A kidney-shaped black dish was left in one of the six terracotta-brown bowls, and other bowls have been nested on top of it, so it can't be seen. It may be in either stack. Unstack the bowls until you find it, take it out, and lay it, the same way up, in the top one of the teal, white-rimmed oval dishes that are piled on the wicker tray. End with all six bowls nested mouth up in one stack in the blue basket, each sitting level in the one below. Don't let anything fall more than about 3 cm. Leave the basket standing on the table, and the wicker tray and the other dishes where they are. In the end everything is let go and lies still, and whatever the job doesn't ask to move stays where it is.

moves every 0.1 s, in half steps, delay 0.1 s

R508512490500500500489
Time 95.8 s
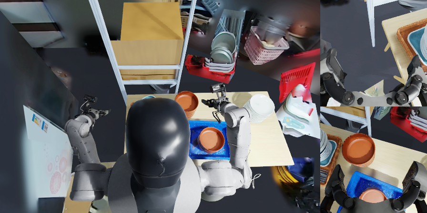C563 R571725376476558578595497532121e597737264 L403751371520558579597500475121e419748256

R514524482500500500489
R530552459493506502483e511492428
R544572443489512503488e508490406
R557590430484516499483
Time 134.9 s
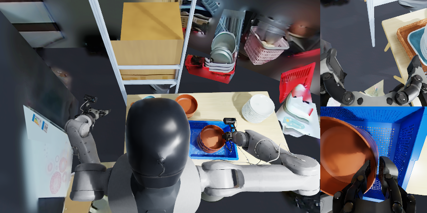C563 R605784333489592537599510505024e621663261 L403751371520558579597500475121e419748256

R493412508
R474420548
R452444581
R426476604
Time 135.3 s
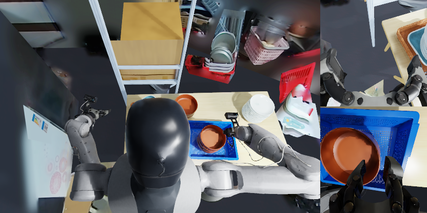C563 R603771338490593535600509504036e619660260 L403751371520558579597500475121e419748256

R422500609
R416514607
R412514608502502507500
R409512609503502509500
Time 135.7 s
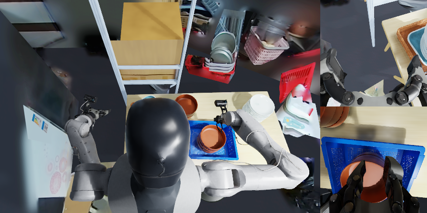C563 R591771359493593535600506505036e622686267 L403751371520558579597500475121e419748256

R403506615504500512500
R410504612504500508500
R414504608503500505500
R428504592
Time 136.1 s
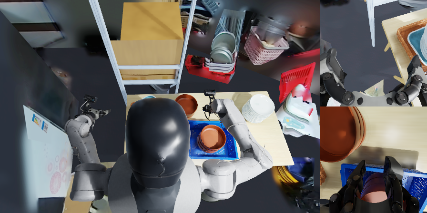C563 R575774380491593536600508504036e610715283 L403751371520558579597500475121e419748256

R439502577
R460500552
R472498533
R487498515
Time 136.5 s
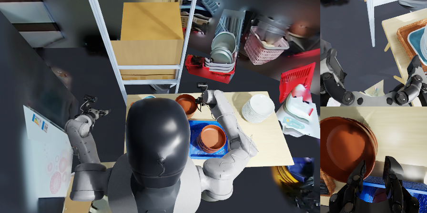C563 R565775394489593536599510504036e600720296 L403751371520558579597500475121e419748256

R494498504
hold
hold
R497512497
R496526492
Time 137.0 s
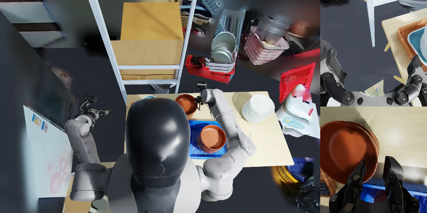C563 R565775394489592537599510504036e599720297 L403751371520558579597500475121e419748256

R497548491
R498562493
R498554493
R498538493
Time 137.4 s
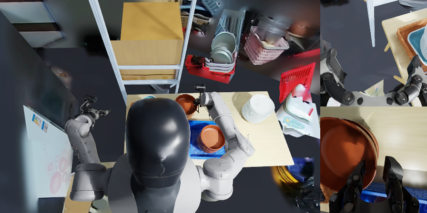C563 R564784394489592537599510505036e598722296 L403751371520558579597500475121e419748256

R499518497
R499508497
hold
hold
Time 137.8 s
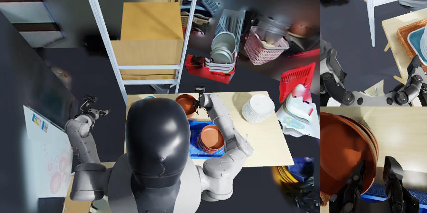C563 R564787393489592536599510504036e597724296 L403751371520558579597500475121e419748256

R498502499500500500464
R498502499500500500464
R500502500500500500478
R500500500500500500490
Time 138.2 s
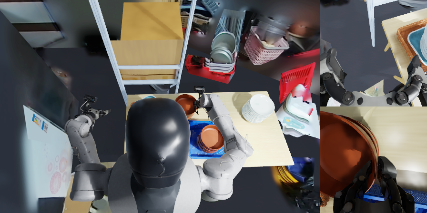C563 R564787393489592536599510505010e597724296 L403751371520558579597500475121e419748256

R500500500500500500490
R500500500500500500490
R500484500
R500468500
R502428501
R506394502
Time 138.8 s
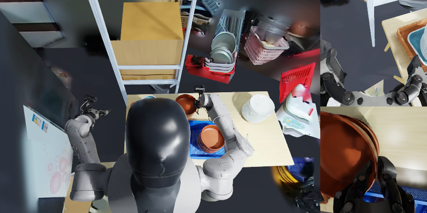C563 R564784392489593535599510505010e598722295 L403751371520558579597500475121e419748256

R530392474
R549406440
R572450408
R581480396
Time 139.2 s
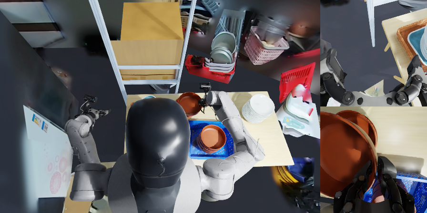C563 R569766383488592536599511505010e608714288 L403751371520558579597500475121e419748256

R586498387e578396385
R586498385e569340394
R589498384498500493490
R589500382497500491490
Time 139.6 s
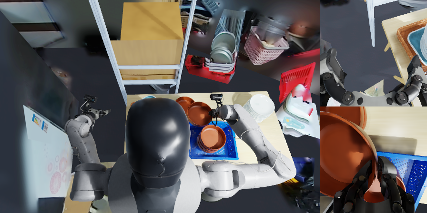C563 R583765362485591538599515504010e621691268 L403751371520558579597500475121e419748256

R597502378494498487490
R595502378495500490491
R576496403498502493491
R561498419
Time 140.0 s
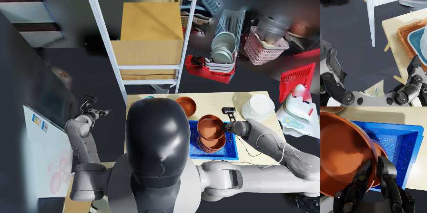C563 R599766340488592537599511505010e618654260 L403751371520558579597500475121e419748256

R533510456
R516522482
R501514498
R500504500
